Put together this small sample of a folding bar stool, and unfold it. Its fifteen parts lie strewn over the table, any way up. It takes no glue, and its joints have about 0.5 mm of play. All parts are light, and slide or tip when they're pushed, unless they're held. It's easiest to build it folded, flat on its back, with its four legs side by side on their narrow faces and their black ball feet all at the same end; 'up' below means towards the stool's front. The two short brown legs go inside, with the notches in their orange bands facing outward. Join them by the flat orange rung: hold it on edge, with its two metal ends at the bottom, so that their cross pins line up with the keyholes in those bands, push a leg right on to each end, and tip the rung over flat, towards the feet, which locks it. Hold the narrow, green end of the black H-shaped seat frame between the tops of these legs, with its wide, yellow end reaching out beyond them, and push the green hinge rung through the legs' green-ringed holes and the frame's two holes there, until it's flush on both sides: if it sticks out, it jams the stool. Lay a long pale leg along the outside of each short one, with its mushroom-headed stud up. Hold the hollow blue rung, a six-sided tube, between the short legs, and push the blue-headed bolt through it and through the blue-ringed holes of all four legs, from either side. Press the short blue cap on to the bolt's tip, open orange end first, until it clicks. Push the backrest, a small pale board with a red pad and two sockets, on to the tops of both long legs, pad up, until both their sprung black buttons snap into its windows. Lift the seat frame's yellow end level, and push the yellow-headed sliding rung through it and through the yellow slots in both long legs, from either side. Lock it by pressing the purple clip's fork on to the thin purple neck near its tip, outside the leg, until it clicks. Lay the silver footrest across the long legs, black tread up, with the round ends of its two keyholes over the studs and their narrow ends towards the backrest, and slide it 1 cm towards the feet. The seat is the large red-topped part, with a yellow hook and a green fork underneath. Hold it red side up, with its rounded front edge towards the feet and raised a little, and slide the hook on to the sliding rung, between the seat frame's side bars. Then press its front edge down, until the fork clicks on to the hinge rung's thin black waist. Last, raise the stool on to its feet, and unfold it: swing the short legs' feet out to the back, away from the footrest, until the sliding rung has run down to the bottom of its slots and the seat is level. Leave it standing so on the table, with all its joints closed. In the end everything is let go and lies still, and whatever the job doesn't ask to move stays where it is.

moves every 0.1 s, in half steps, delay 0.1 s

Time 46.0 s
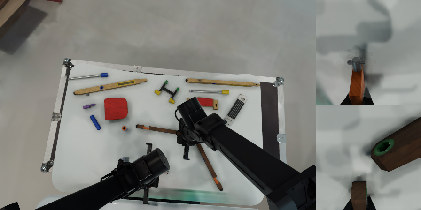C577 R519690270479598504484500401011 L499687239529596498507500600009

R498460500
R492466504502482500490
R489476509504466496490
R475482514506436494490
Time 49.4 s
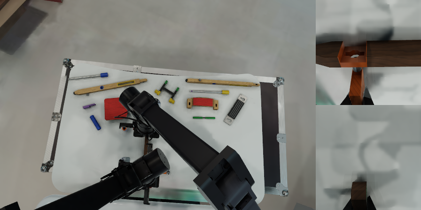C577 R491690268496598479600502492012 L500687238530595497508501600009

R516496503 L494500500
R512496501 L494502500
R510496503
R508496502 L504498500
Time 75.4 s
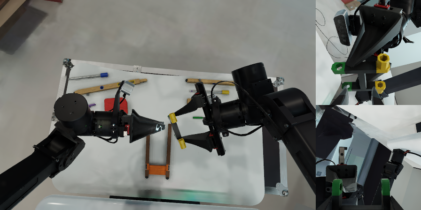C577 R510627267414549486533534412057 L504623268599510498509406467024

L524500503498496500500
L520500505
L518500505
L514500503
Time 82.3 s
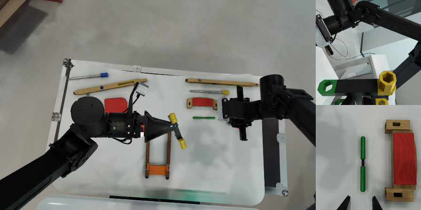C577 R553682284442581501503500600022 L511624268599510500510406468008

R502504498
R502504498
R502504498
R502504498
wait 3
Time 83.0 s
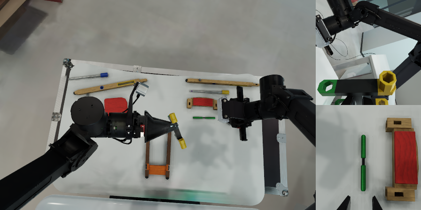C577 R553683284443582501502500600022 L511624268599510500510406468008

hold
R496508500
R494514500
R490520501
R490520501
R492520502
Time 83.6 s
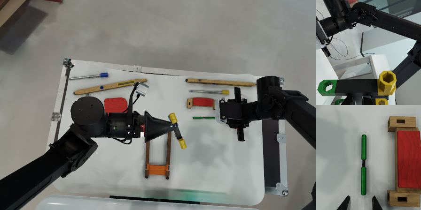C577 R552685284443582501502500600022 L511624268599510500510406468008

R494516502
R494512502
R494512502
R494514502
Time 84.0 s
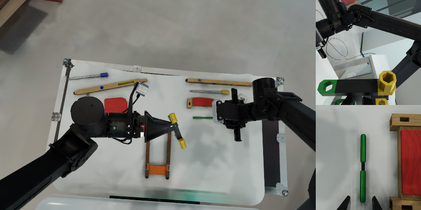C577 R550688284443582501502500600022 L511624268599510500510406468008

R494512500
R496506500
hold
hold
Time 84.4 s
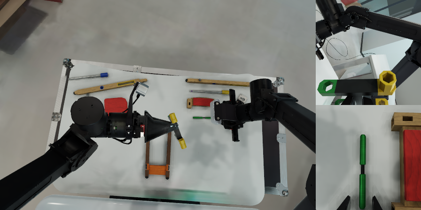C577 R550690284443582501502500600022 L511624268599510500510406468008

hold
R500500502500500500478
R500500502500500500478
R500500500500500500490
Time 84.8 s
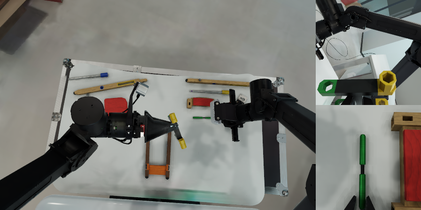C577 R550690284443582501502500600008 L511624268599510500510406468008

R500500500500500500495
R500500500500500500495
R500500500500500500495
R500488500 L498512504490494505493
R500478500 L497524508481488509494
R498466500 L493552516461470518494
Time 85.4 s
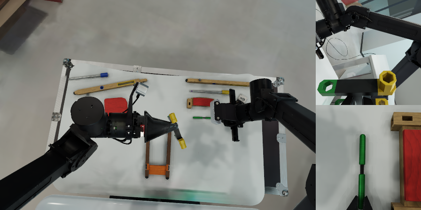C577 R550690284443582501502500600006 L511625268599511501511405470008

R496460500 L489572523444458528494
R469466486 L488590529432448534494
R444474473500502500495 L484598533426444537494
R419480461 L484600531422442537494
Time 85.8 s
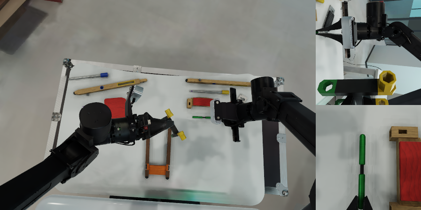C577 R546684282443582501502501600006 L509637272593531518530405508008

R411478461 L482600531422440537494
R436488476504504502495 L480602527422440537494
R463500490504506502495 L478604525422442539494
R490522503 L477604523422442539494
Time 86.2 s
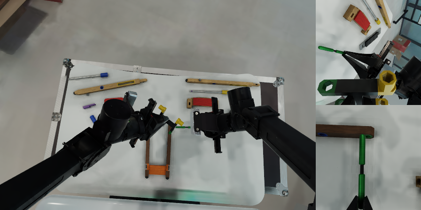C577 R532682274443582500501501600006 L506655278574562526537430561008

R498534506 L475604520422442539494
R498534506 L473602516424442539494
R498528502 L471596512426444539494
R498512504 L474576506442456532494
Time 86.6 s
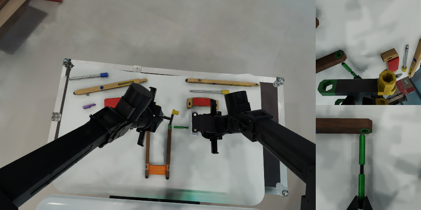C577 R532688275443582502504500600006 L504672283550585513521473594008

R498504502 L478560499455466525493
L484544495475482516493
L488536495487490509493
L490530495494496504494
